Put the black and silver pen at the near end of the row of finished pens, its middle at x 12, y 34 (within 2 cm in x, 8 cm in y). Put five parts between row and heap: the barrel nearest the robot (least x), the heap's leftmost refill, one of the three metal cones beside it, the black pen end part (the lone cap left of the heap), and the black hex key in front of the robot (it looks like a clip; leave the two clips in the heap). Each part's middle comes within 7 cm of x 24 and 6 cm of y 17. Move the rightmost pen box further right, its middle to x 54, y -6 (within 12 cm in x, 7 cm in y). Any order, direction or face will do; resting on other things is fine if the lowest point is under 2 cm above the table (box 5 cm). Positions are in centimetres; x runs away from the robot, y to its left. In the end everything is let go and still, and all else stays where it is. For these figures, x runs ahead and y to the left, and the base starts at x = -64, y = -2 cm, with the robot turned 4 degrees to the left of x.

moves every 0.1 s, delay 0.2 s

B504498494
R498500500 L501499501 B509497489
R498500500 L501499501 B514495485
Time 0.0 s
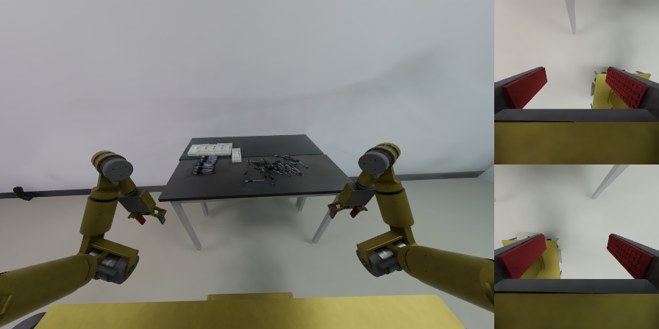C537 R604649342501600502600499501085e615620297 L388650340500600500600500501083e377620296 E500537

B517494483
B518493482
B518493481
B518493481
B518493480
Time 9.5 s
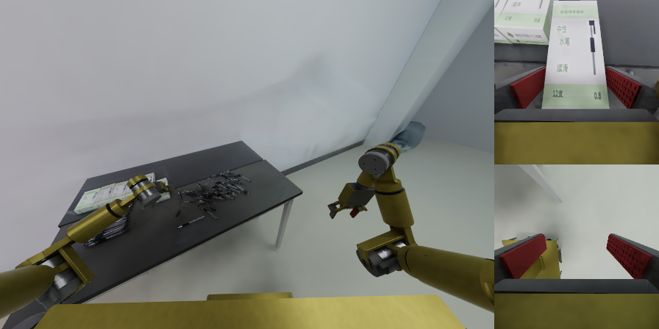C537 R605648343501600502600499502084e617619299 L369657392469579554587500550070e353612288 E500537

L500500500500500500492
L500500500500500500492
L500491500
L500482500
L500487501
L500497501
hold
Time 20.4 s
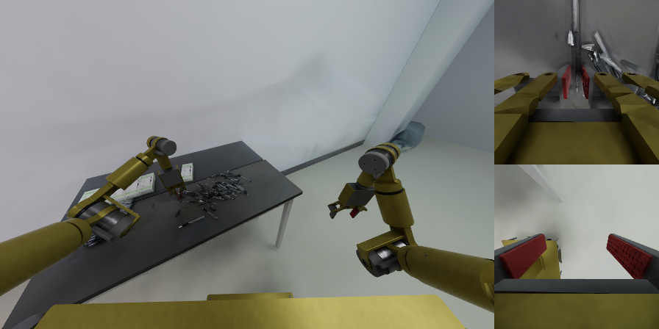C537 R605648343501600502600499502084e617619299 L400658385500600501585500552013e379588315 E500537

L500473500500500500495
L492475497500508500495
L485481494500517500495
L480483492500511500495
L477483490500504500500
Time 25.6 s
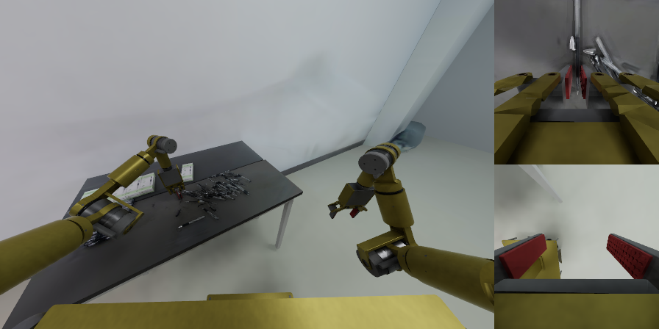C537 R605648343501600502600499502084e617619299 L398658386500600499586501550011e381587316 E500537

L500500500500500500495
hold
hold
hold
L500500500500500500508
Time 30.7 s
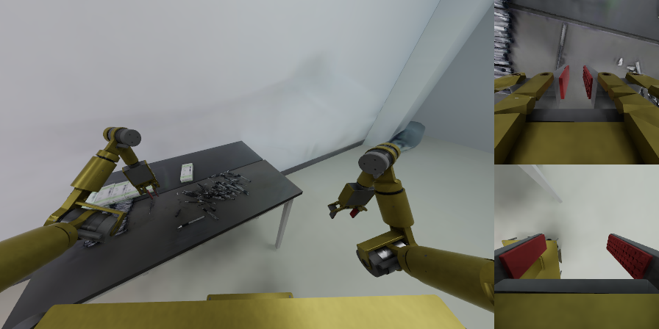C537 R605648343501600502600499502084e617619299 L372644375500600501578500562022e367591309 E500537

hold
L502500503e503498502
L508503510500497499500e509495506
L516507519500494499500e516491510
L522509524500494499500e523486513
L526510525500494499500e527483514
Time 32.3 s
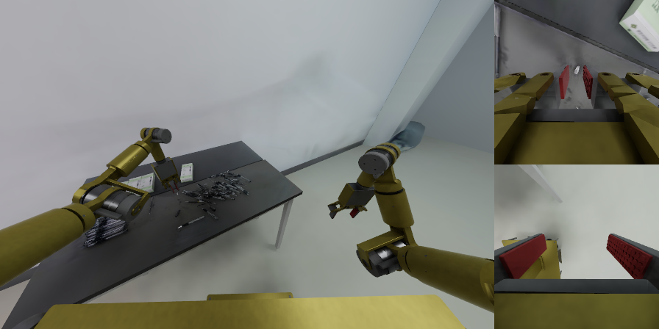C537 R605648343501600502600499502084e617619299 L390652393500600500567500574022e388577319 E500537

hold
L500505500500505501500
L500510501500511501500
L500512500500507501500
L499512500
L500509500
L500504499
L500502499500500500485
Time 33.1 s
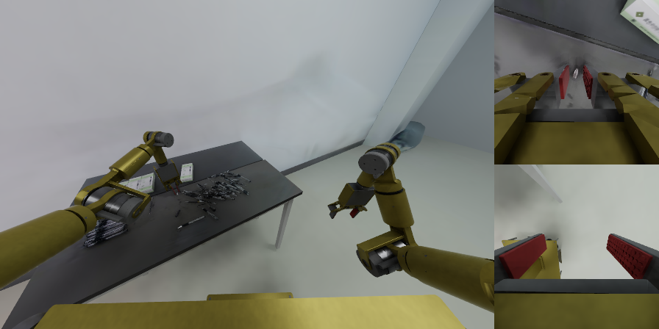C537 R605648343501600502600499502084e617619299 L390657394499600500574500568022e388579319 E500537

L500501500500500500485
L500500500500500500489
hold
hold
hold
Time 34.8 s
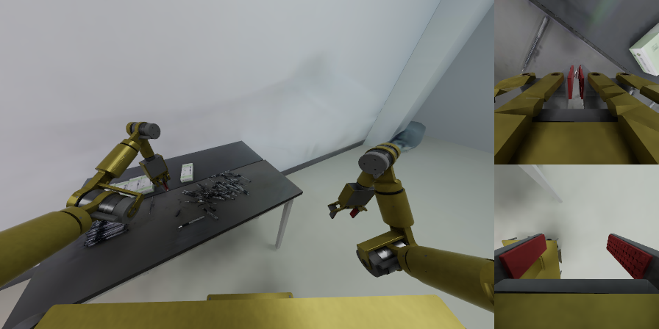C537 R605648343501600502600499502084e617619299 L382644388499600500551501586008e381583316 E500537

L492505495500497500500e495509497
L474516485500488500500e485526489
L460523476500481499500e478536483
L466519479500485500500e482528485
L485508491500494500500e493511494
L497502498
hold
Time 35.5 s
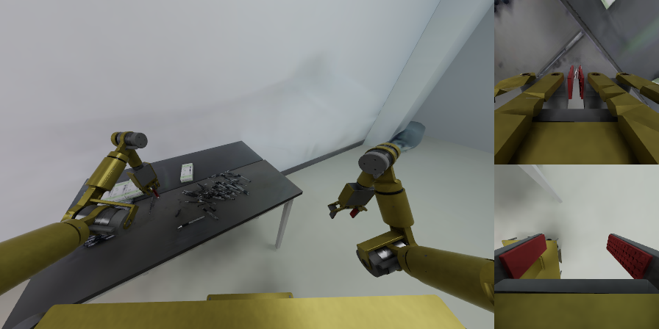C537 R605648344501600502600499503084e617619299 L368652380499600500530500595008e375592311 E500537

hold
hold
L500505501
L501511501499500501500
L501513500
L500513499
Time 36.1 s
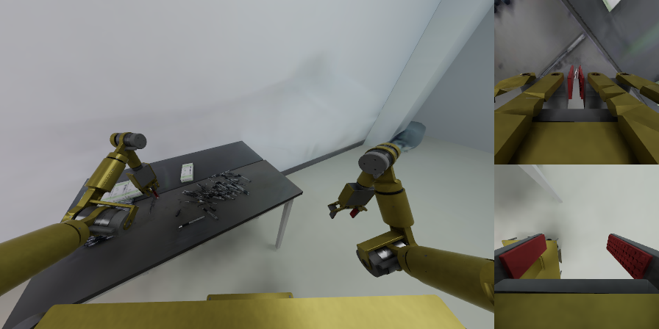C537 R605648343501600502600499502084e617619299 L368653380500600500530500595008e375593311 E500537

L500509499
L500505500
L500502500500500500509
L500500500500500500509
L500500500500500500508
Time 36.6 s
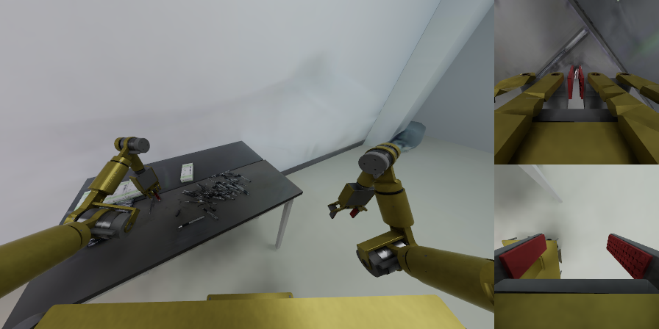C537 R605648343501600502600499502084e617619299 L368657380499600500530501595008e376595310 E500537

hold
hold
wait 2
L500487500
L500474500
L514468498501509500512
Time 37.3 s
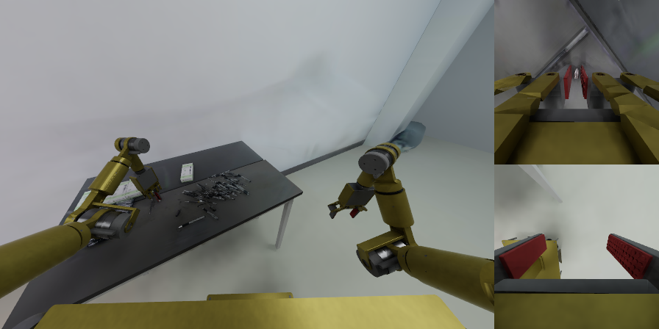C537 R605648343501600502600499502084e617619299 L368656379499600499530501595014e376594311 E500537

L528466495500517500512
L537466493500518500509
L541466492501518499500
L524481496500510499500
L506496500
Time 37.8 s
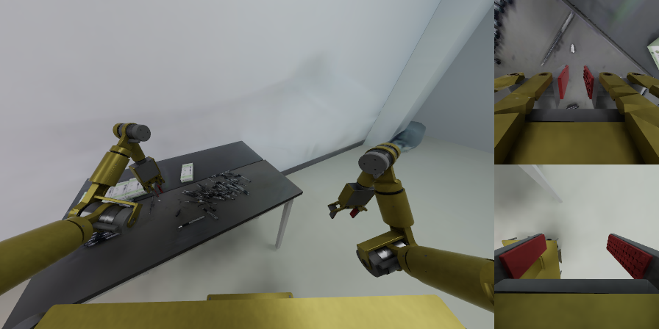C537 R605648343501600502600499502084e617619299 L381640377499600499552501586023e380590314 E500537

hold
hold
hold
L514506499500500501500e508506499
L552522494500501502500e530520497
L593535484499502502500e552532492
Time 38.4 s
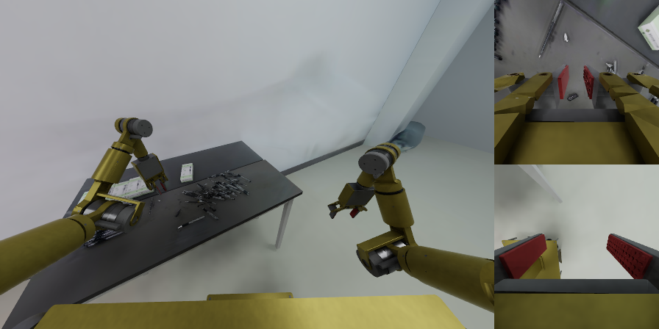C537 R605648343501600502600499503084e617619299 L386637376499600499556501583023e387592314 E500537

L614537473499502500500e562534487
L607527468501502498500e557529483
L573515475501502497500e538518486
L530506489e516507494
L505501498
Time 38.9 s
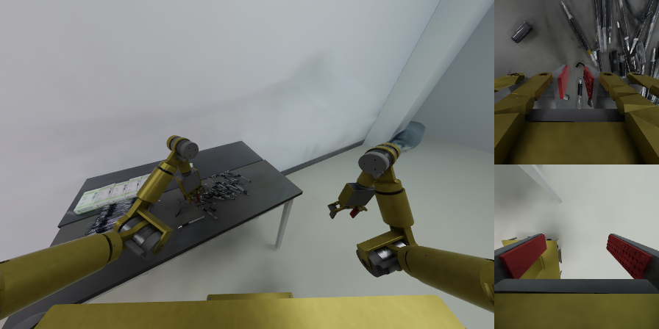C537 R605648343501600502600499502084e617619299 L433651367499600500558501582023e407603310 E500537

hold
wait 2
L500506499e500503498
L501516498e499509495
L502518497e499510494
L501509498e499505497
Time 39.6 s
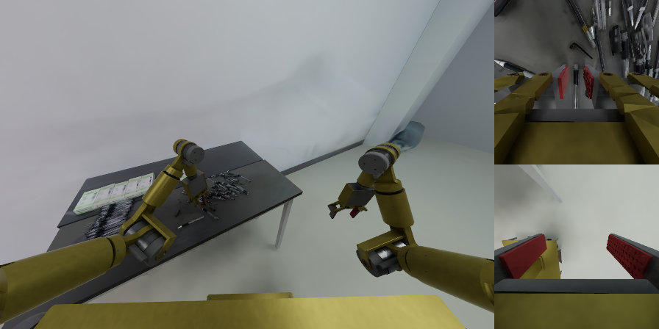C537 R605648343501600502600499502084e617619299 L438655365500600500558500582023e411606308 E500537

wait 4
L499501500
hold
L500501500
L500501500e486496505
L500502500e483495506
L497502500
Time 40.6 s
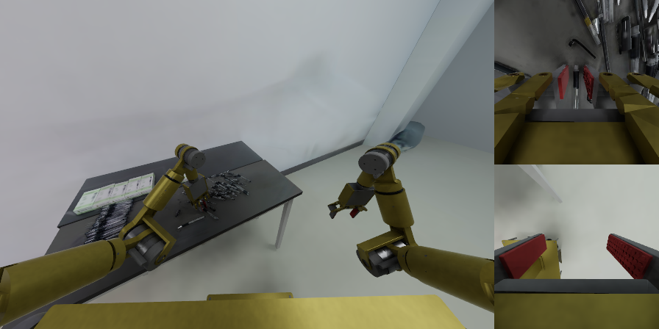C537 R605648343501600502600499502084e617619299 L438658364500600500557500582023e410608307 E500537

L500500500
L500500500
hold
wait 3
L500500500500500500483
L500500500500500500483e495497502
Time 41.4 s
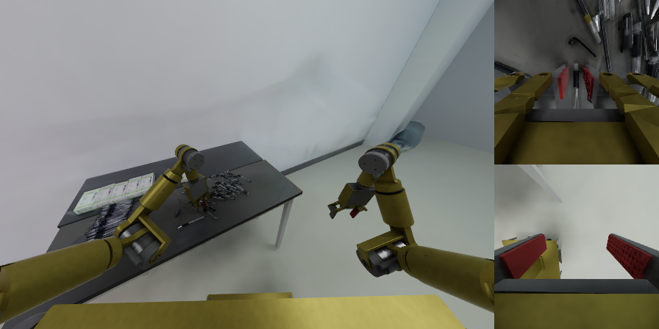C537 R605648343501600502600499502084e617619299 L438658364500600500558500581023e406607308 E500537

L500499500500500500488e495497502
hold
hold
hold
L500487500
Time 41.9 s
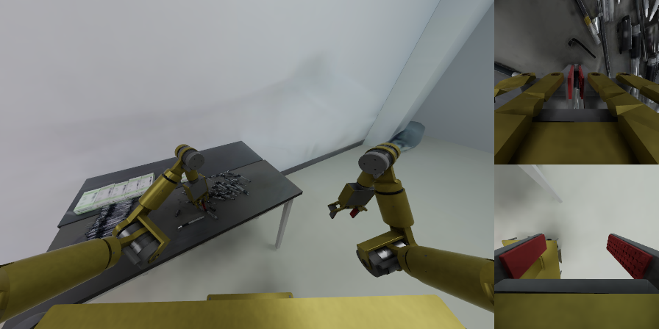C537 R605648343501600502600499502084e617619299 L438658365500600500558500582008e405606309 E500537

L500474500
L487468503500508500500
L473466506500517500500e471477514
L463466507501518500500e463475513
L456465508501518500500
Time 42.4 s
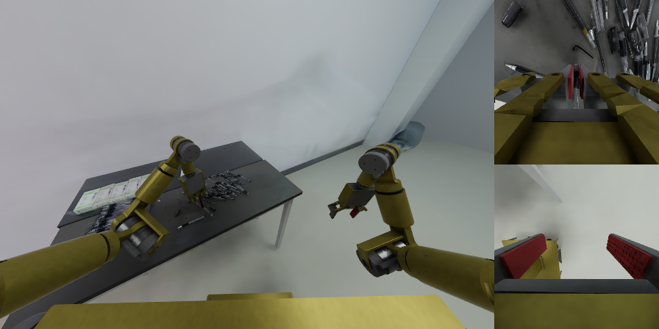C537 R605648343501600502600499502084e617619299 L433646365500600499568500573008e402600312 E500537

L474480506500509500500
L494494502
hold
hold
hold
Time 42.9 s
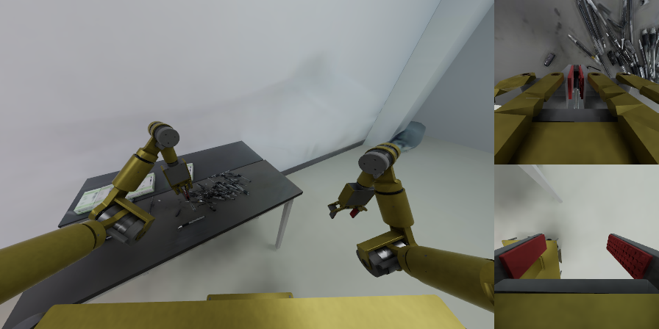C537 R605648343501600502600499502084e617619299 L421637367500600500579500561008e390593315 E500537

L497501501e498500500
L488504505500501500500e493500499
L478508509500503500500e486500499
L466511511499504501500e480499498
L456513512498505501500e476498497
L449514513499506500500e472497495
L443514513500506499500e469497494
L437514511500505500500e468496493
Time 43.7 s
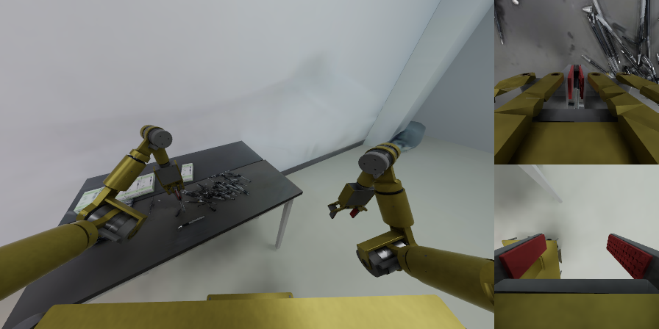C537 R605648343501600502600499502084e617619299 L402643373500600498585501552008e380592313 E500537

L435513508500505500500e469494492
L436511506500506500500e471493491
L439509503500505500500e474493491
L445507501501504500500e477494491
L454504499501503501500e480495492
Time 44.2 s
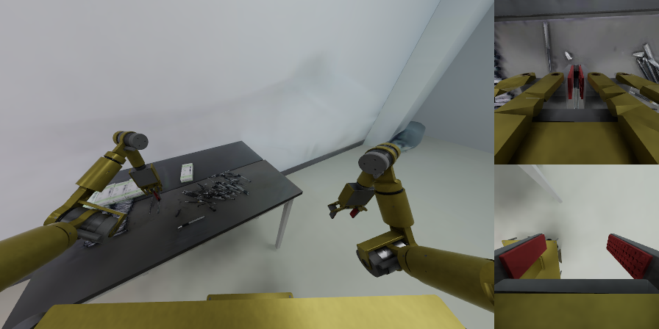C537 R605648343501600502600499502084e617619299 L369650377500600498591500541008e365590309 E500537

L465503498500502501500e486495494
L480502499e492497497
L493500500e496499498
hold
hold
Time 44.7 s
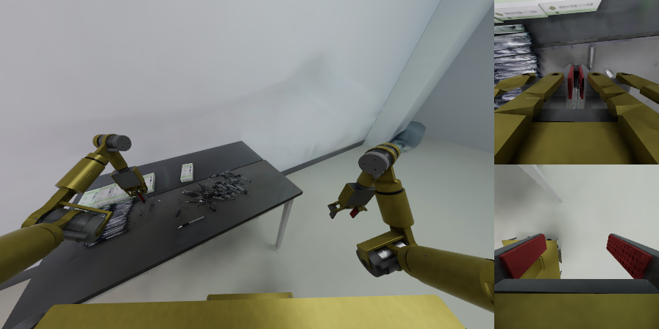C537 R605648343501600502600499502084e617619299 L353652376499600499593501538008e358588306 E500537

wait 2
L501505500501501500500
L501511500
L500514499
L500513499
L501508499
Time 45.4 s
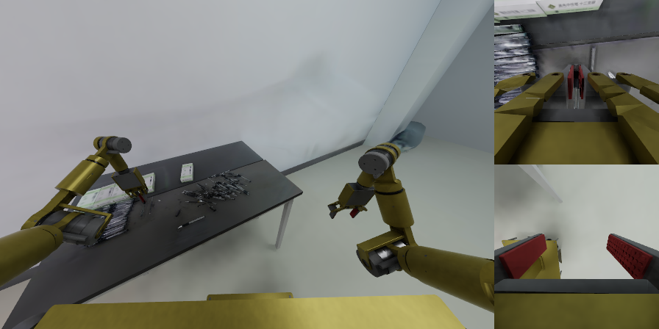C537 R605648343501600502600499502084e617619299 L353655376500600500593500537008e358590305 E500537

L500505500
L500502500500500500510
L500500500500500500510
L500500500500500500508
hold
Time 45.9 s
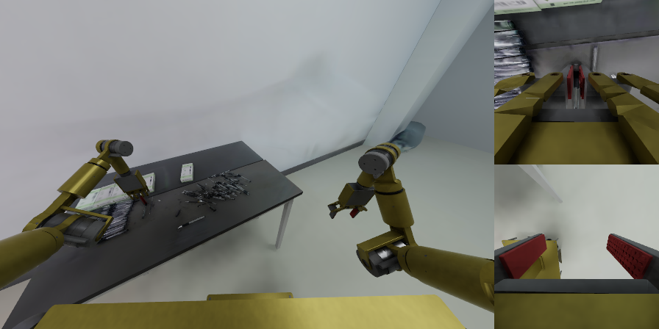C537 R605648343501600502600499502084e617619299 L353658376500600500593500537013e358591304 E500537

hold
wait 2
L500487500
L500474500
L514468497500509500516
L527466491500517500516
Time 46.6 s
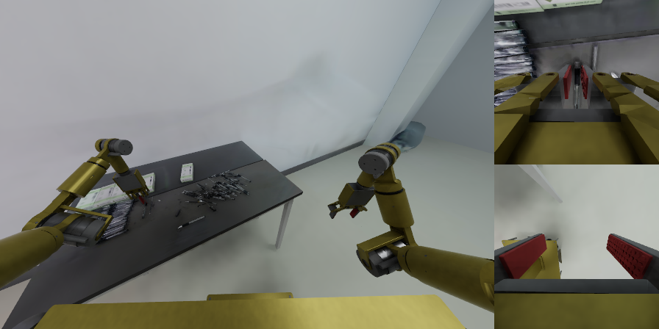C537 R605648343501600502600499502084e617619299 L353653376499600500593501537014e358590305 E500537

L534466488501518500511
L539467487501518500500
L522482493500510500500
L505496500
hold
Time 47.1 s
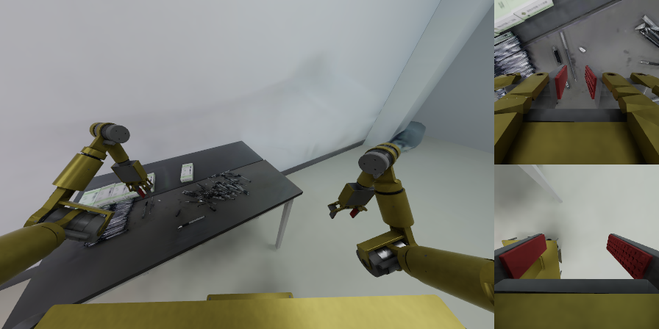C537 R605648343501600502600499502084e617619299 L369636371500600501600500509028e360588307 E500537

hold
hold
L511506498500502500500e505507500
L538519491499505501500e517522500
L566532480499508502500e531537498
L580536472500510501500e538544494
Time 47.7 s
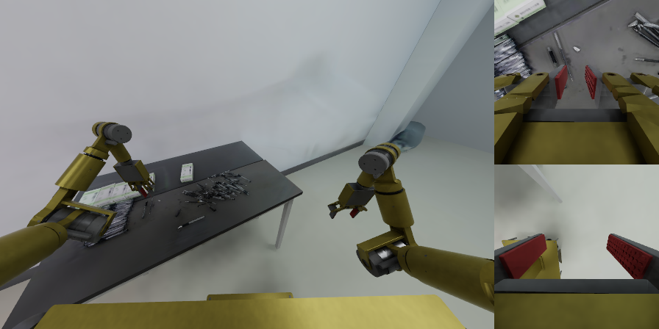C537 R605648343501600502600499503084e617619299 L376640370499600500600501507028e364592307 E500537

L575530470500508498500e536540491
L551518477500505497500e525526492
L520507490e510510496
L504502498
hold
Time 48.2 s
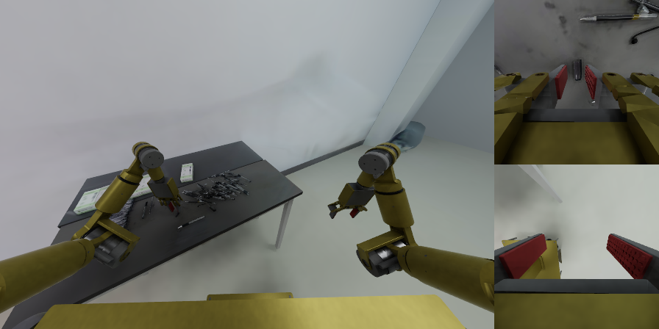C537 R605648343501600502600499502084e617619299 L406652359500600500600500495028e377607305 E500537

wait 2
L500504499
L499509498
L499511498
L500511499
L500508500
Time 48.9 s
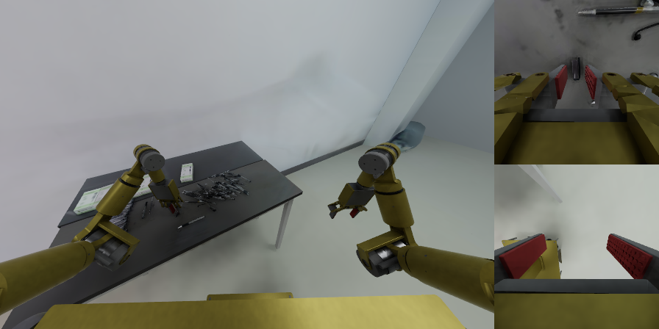C537 R605648343501600502600499502084e617619299 L406655358500600500600500495028e377609304 E500537

L500505500
L500502500499500501480
L500500500500501500480
L500500500500500500486
hold
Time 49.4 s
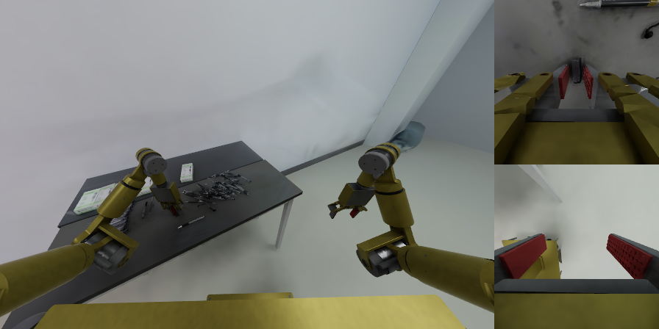C537 R605648343501600502600499502084e617619299 L406658358500600500600500495010e377610303 E500537

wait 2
L500487500
L500474500
L493475504501509500500
L485481507501517500500
L478483509500516500500
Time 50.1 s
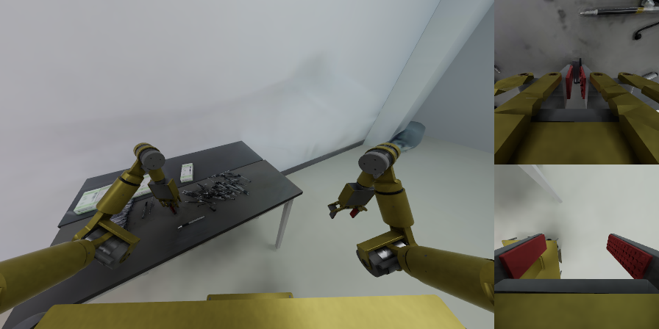C537 R605648343501600502600499502084e617619299 L405650358499600500599501488011e376606305 E500537

L476482510500515500500
L486489507500507500500
L496497502
hold
hold
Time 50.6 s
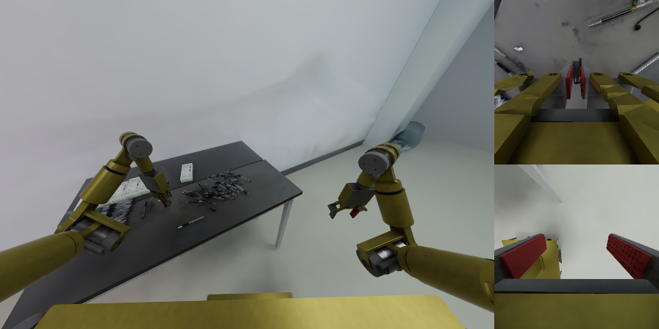C537 R605648343501600502600499502084e617619299 L396644362499600500595501468011e369599307 E500537

hold
L488505507e495499499
L457515520e483495495
L432522526e475493492
L441517518e479493493
L474507506e491497497
L495501501
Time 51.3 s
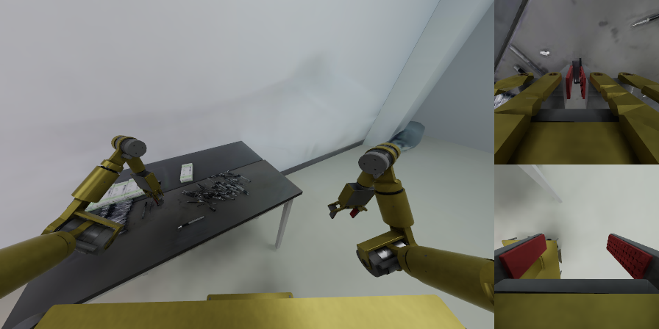C537 R605648343501600502600499502084e617619299 L374651369499600499595500469011e364597305 E500537

hold
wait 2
L501505500
L501511500
L501513500
L500513500
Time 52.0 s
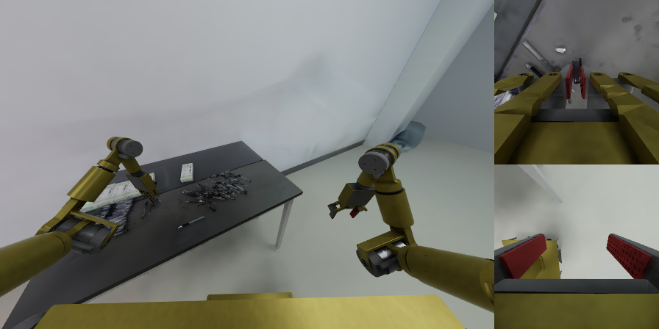C537 R605648343501600502600499502084e617619299 L374653370500600500595500469011e362597304 E500537

L500509499
L500505499
L500502500501500500512
L500500500501500500512
L499500499500500500510
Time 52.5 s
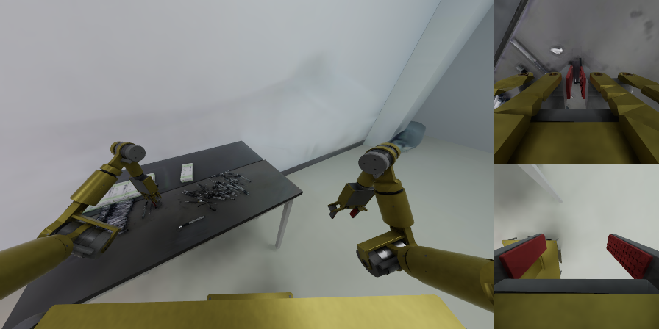C537 R605648343501600502600499502084e617619299 L374657370500600500595500469012e362599303 E500537

hold
hold
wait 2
L500487500
L500474500
L514468501500508500500
